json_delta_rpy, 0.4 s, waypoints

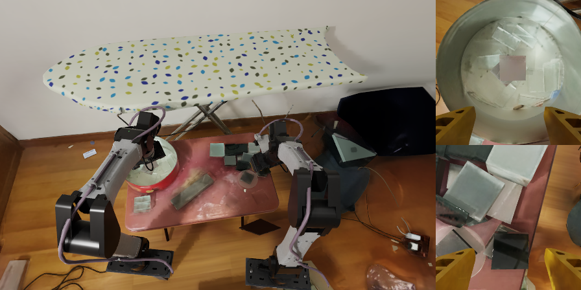R 390 -187 62, 30 11 -95, 42 -91 3, 64. L 319 257 148, 32 24 -92, 58 -82 -1, 63. Camera -98 -18 868, 57 3 -82, 8 -100 2

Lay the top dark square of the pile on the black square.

{"right": {"position": {"x": -9.6, "y": -6.3, "z": -21.8}, "rotation": {"roll": 1.7, "pitch": -1.2, "yaw": -0.9}, "grip": 0.70}, "left": {"position": {"x": 0.1, "y": 0.1, "z": 0.2}, "grip": 0.66}}
